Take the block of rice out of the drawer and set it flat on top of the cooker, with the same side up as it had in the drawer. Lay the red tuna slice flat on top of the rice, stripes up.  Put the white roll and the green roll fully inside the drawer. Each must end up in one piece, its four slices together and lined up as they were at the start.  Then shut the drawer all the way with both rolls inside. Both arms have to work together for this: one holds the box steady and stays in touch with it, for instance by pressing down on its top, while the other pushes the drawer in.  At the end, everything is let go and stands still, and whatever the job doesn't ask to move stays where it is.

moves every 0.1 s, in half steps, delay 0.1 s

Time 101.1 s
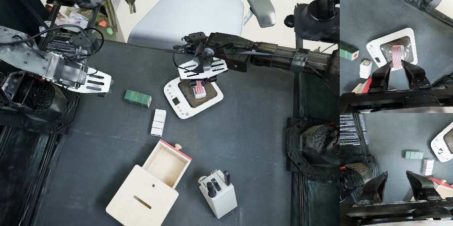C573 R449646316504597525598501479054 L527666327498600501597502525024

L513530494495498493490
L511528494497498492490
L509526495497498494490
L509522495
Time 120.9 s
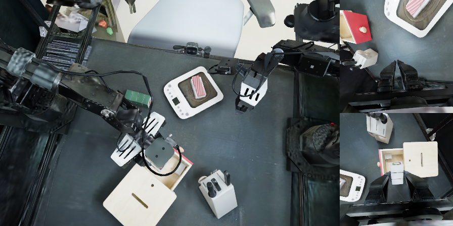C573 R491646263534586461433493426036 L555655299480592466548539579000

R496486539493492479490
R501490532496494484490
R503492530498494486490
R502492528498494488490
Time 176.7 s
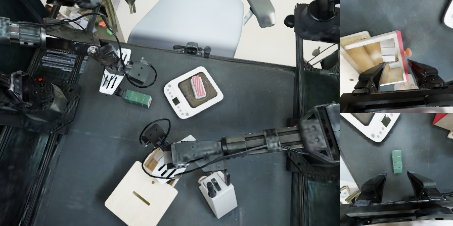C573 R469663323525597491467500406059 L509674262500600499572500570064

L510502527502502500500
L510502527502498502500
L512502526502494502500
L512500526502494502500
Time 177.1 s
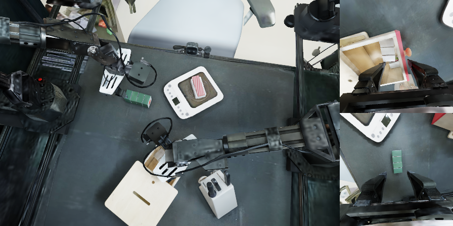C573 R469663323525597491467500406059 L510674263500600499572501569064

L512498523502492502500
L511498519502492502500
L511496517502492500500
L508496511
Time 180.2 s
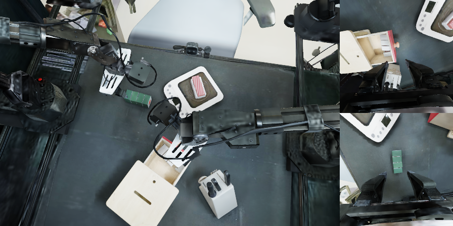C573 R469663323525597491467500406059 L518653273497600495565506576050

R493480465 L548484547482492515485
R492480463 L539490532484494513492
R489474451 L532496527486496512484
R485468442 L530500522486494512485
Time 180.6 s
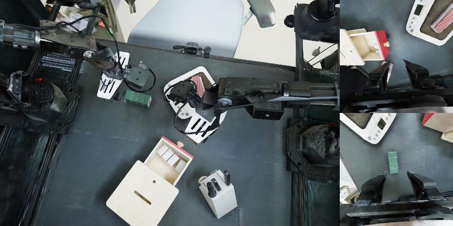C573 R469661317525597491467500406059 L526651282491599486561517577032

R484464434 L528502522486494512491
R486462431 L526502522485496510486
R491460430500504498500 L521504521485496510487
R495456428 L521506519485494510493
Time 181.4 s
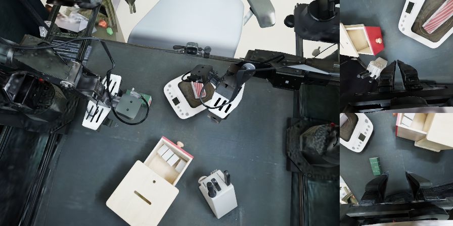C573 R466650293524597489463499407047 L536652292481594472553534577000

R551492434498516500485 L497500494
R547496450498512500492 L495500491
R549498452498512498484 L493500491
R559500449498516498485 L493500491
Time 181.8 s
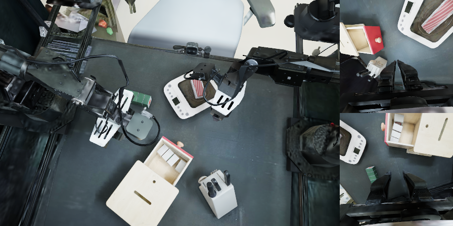C573 R473649282521597487456497410029 L537652293480593470553536577000

R548498458498514498491 L493502491
R548500456498514498488 L493502493
R555500451496514499489 L495502493
R555502449496512501500 L497504494
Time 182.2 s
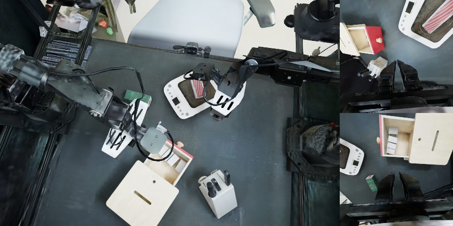C573 R481651275520597484449496414007 L537652292479593470553537576000

R555502449496508501496 L497502496
R552504454496506501500
R546502459496504501500
R539500466496504499500
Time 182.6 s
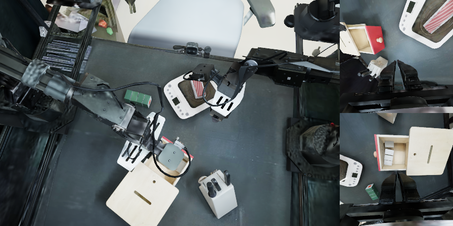C573 R490653267517597481445493417000 L536652292479593469552537577000

R530496473
R525494478496502499500
R523492480
R522492483
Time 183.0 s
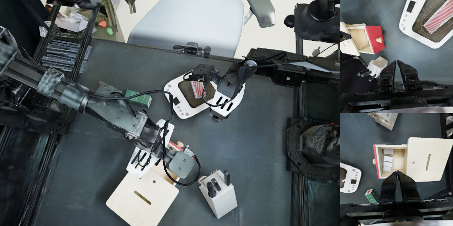C573 R495654262516596479445491417000 L536652292480593469553537577000

R520492485
R516492483
R516492483
R516490483498502498500
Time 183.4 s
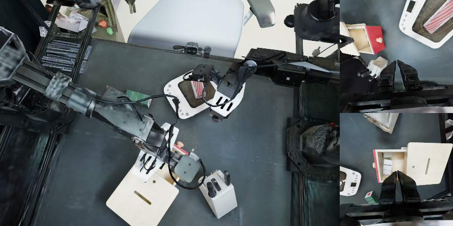C573 R497655260515596478444490418000 L536652292480593469553537577000

R512490488
R509488493
R508486497
R506486497
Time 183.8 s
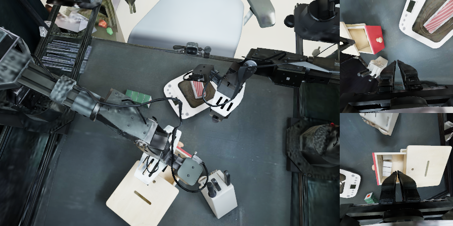C573 R498656259515596478444490418000 L536652292480593469553537577000

R506486497
R506488497
R506488497
R504490499
R500492500
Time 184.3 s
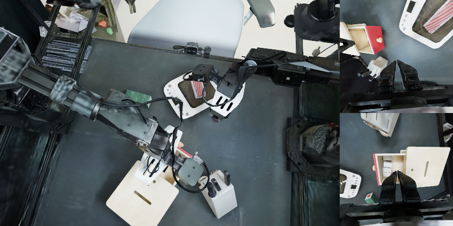C573 R499655259515596477444490418000 L536652292480593469552537577000

R500494500
R500496500
R500496500
R500496500
R500496500
R500496500
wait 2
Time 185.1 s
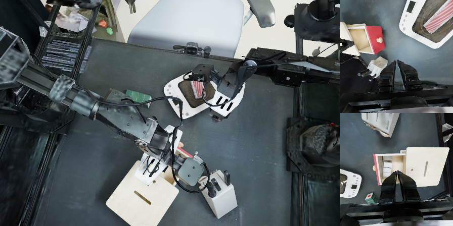C573 R499654258516596477444490418000 L536652292479593469552537577000

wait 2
R496520501501500496500
R492542499505502491500
R488554500507502491500
R486554498505502493500
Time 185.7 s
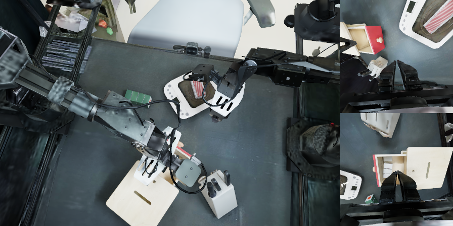C573 R499657258520596478443493418000 L536652292479593469552537577000

R488540500
R488534500
R487532496
R488530498502498502500
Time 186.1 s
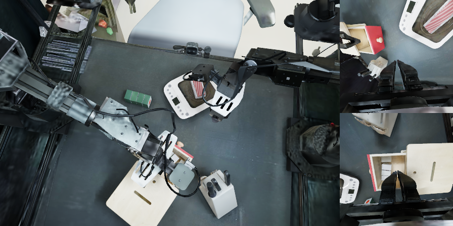C573 R498662257523595479441496419000 L536652292479593469552537577000

R487526494
R489522492
R488518490
R490520489503498506500
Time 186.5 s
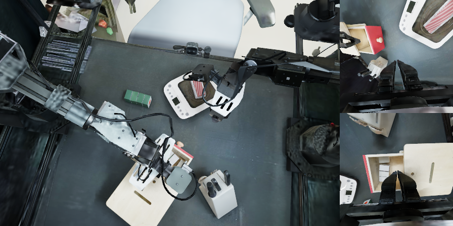C573 R497663255524595479441497419000 L536652292479593469552537577000

R490520487503498506500
R489518481
R489520479
R487520482
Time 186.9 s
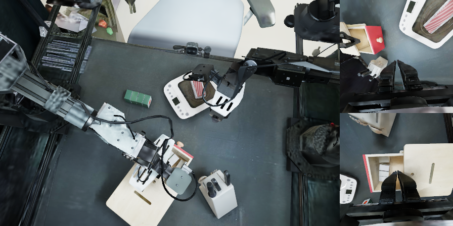C573 R497664255525595480442498419000 L536652292479593469552537577000

R487518484
R487518484
R487518484
R487518484
R488514486
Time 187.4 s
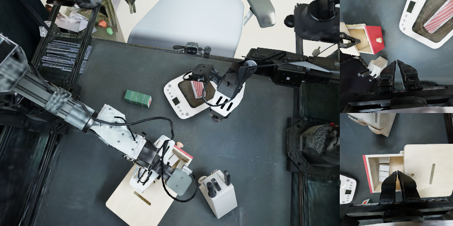C573 R497664255524595481442498418000 L536652292479593469552537577000

R490510489
R495504497
hold
R503502504
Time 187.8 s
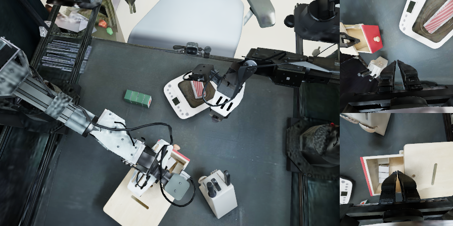C573 R495666252522595480441497419000 L536652292479593469552537577000

R503502504
R503500504
R503498504
R503498504
R503498504
R503498504
R503500504
R503498504
R507510507496496503500
R510520511493494505500
R512526512492494503500
R510528513494496503500
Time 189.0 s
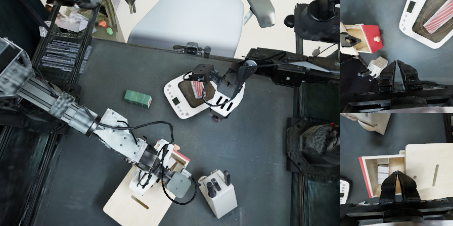C573 R496667252521595478443494418000 L536652292479593469552537577000

R504532514
R500532514
R502530514
R502526516504500499500
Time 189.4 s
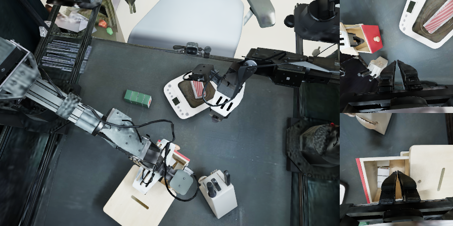C573 R497671252521595476444491417000 L536652292479593469552537577000

R505522517506500499500
R507514519508500497500
R509510517508500497500
R509506517507500495500
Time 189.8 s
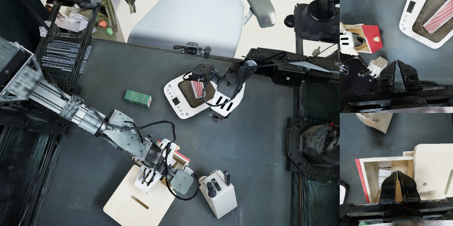C573 R498673254522595479444494417000 L536652292479593469552537577000

R511506517509500495500
R510506515509500495500
R508504511506500497500
R505502505
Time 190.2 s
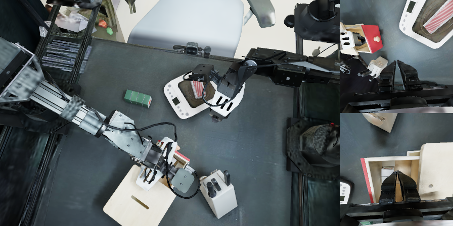C573 R499674256524596483444499417000 L536652292479593469552537577000

R505500503
R505500503
R504500501
R505500503
R505500503
R503500504
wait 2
R496498503502500502500
R488498504503500504500
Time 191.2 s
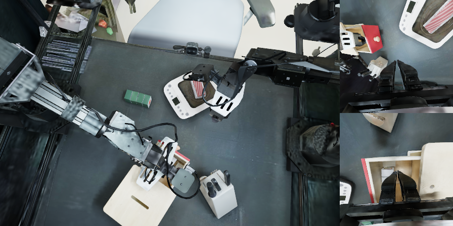C573 R499674256524596484444500417000 L536652292479593469552537577000

R487498506
R489498510503500504500
R493498509
R497498507
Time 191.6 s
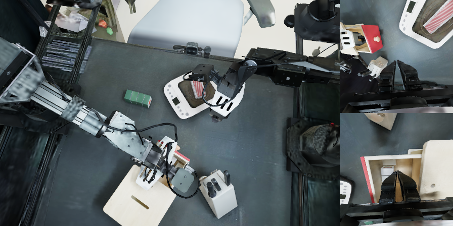C573 R498674257523596485444500417000 L536652292479593469552537577000

R501496506
R505496505
R505496505
R503496506
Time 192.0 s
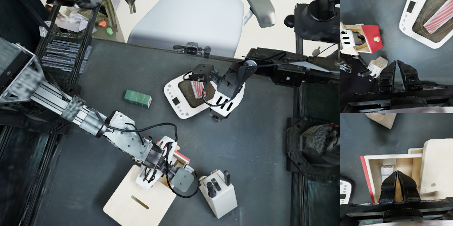C573 R498674257522596485444500417000 L536652292479593469552537577000

R501498496494500499500
R503498481487500496500
R509498476484500490500
R506502475484500488500
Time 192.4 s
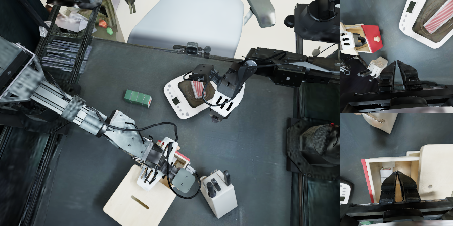C573 R500674255525595481444498417000 L536652292479593469552537577000

R511500478483500484500
R513502482485500484500
R509500491492500489500
R507500495495500491500
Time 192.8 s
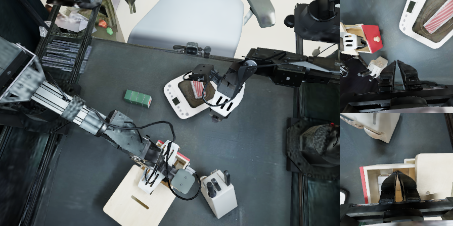C573 R503674251533590473444495417000 L536652292479593469552537577000

R506500497497500490500
R505502503499500494500
R501502508501502496500
R500502512504502497500
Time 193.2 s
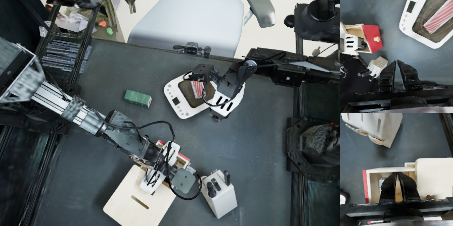C573 R505673250538588471445496417000 L536652292479593469552537577000

R500504514506502497500
R500504516506500497500
R501504518
R498506514
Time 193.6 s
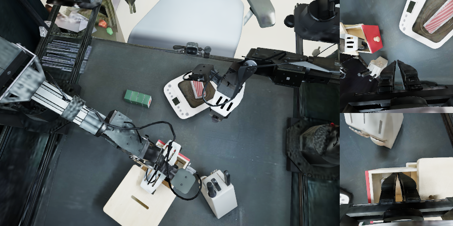C573 R506673251539588472444499417000 L536652292479593469552537577000

R498504512
R496504511
R495504509
R493506509
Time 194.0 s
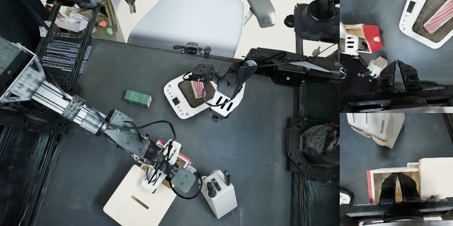C573 R507673252540588472444499417000 L536652292479593469552537577000

R493506509
R495504509
R498498502
hold
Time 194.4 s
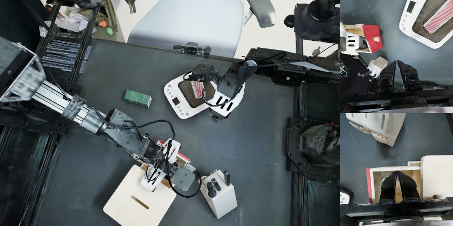C573 R506674253539588473444499417000 L536652292479593469552537577000

hold
hold
hold
R502496500
R502496500
R502496502
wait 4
R496490501502500502500
R490480503505500503500
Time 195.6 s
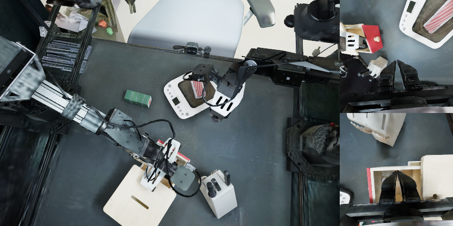C573 R506674253539588473444500417000 L536652292479593469552537577000

R488476512505500505500
R489476518
R496482511
R494492517503498504500
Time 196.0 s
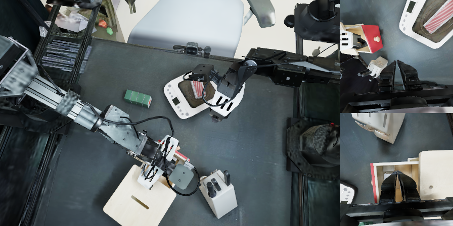C573 R504670255537590475444500417000 L536652292479593469552537577000

R491502520503498506500
R491502520
R494502515
R494502513503500504500
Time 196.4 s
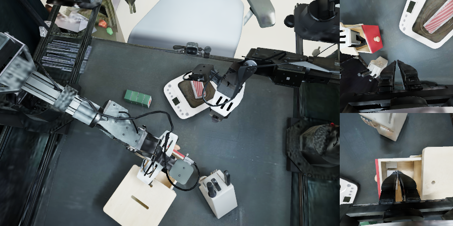C573 R503670258536591477445500417000 L536652292479593469552537577000

R492504513
R492504515
R493504517503500504500
R494504511
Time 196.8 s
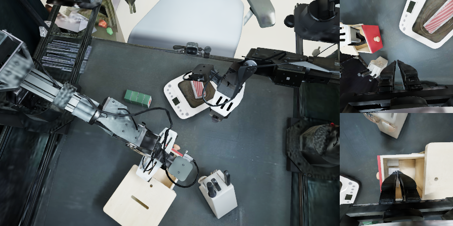C573 R502670261534591478444501417000 L536652292479593469552537577000

R495504507
R496504503
R496504501
R498504500
R498504500
R498504500
R498504500
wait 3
R496506499
R494508499501500504500
R495508497
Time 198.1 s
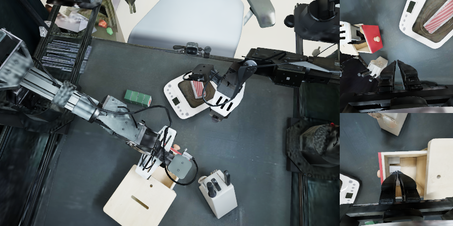C573 R501670262533592479444501417000 L536652292479593469552537577000

R497508496
R499510496
R501510496
R499510496
R499510496
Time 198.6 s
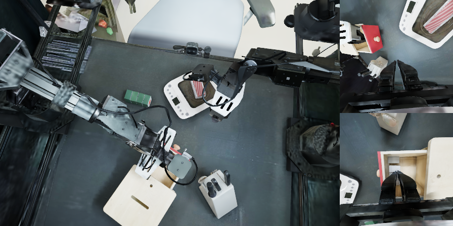C573 R501671262533592479445500417000 L536652292479593469552537577000

R499510496
R499510496
R499510496
R499506496
hold
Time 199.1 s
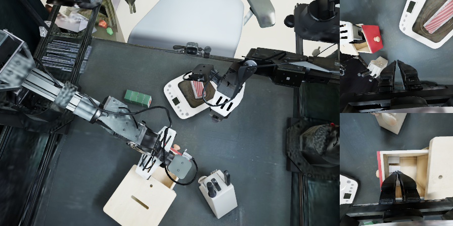C573 R501672262532592479445500417000 L536652292479593469552537577000

hold
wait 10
R502500500502500500500
R504502499504500497500
R506500497
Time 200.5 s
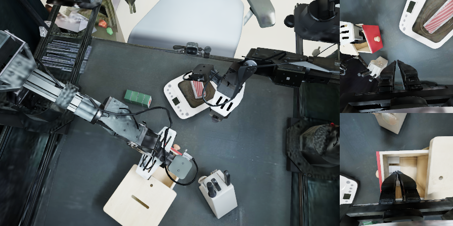C573 R501672262532592479445500417000 L536652292479593469552537577000

R506500497504500497500
R508500499504500497500
R508500501504500497500
R506498501
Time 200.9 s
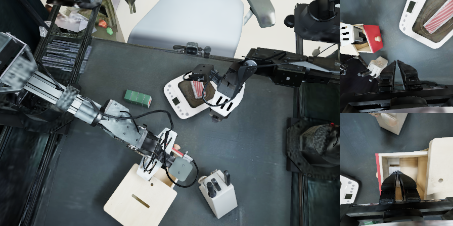C573 R502672262533592481445503417000 L536652292479593469552537577000

R504496499
R502496500
R504496501
hold
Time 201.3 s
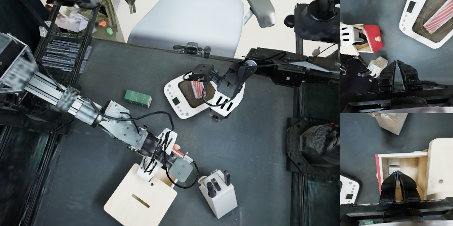C573 R502672262534592482444504417000 L536652292479593469552537577000

hold
hold
hold
hold
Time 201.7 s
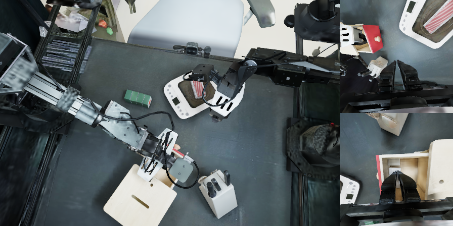C573 R502672261534592482445504417000 L536652292479593469552537577000

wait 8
R498492498
R497484494500500502500
R489484481501500508500
R484488472502500512500
R488492474501502508500
